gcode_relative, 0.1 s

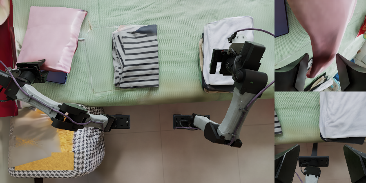R 272 -277 298, 50 -1 -87, 0 -100 1, 87. L 291 542 174, 64 0 -77, 77 1 64, 55. Camera 112 85 1138, 6 0 -100, 0 -100 0

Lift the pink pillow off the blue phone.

T2 G91 G1 X15.3 Y0.4 Z-17.0 A-0.1 B-1.9 C0.0 S17.3
